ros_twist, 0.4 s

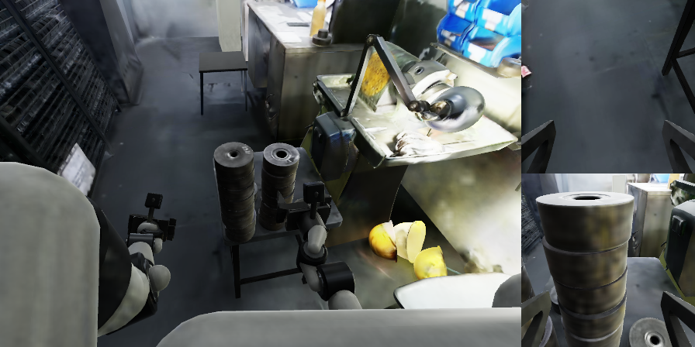R 511 -66 224, 98 19 -8, 19 -98 -1, 88. L 577 361 0, 75 10 -66, -2 -98 -18, 89. Base. Camera 64 58 724, 72 -5 -69, -3 -100 4

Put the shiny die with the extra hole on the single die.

right_twist: {linear: {x: 0.000, y: 0.044, z: 0.083}, angular: {x: 0.02, y: -0.12, z: -0.02}}
right_gripper: {position: 0.090}
left_twist: {linear: {x: 0.000, y: 0.000, z: 0.000}, angular: {x: 0.00, y: 0.00, z: 0.00}}
left_gripper: {position: 0.089}
cmd_vel: {linear: {x: 0.000, y: 0.000}, angular: {z: 0.000}}
